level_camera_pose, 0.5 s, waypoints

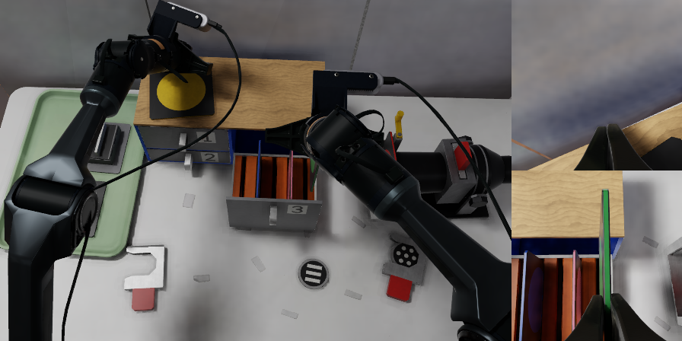R 97 683 401, 2 84 53, 100 0 -4, 4. L -132 780 642, 31 70 64, 90 -1 -43, 0. Camera 956, 0 90 45, 100 0 0
R524671350502584553600500496004 L467695411531570564590499457000

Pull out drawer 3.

R523694350501586551600501496000 L467695411531569565590499457000
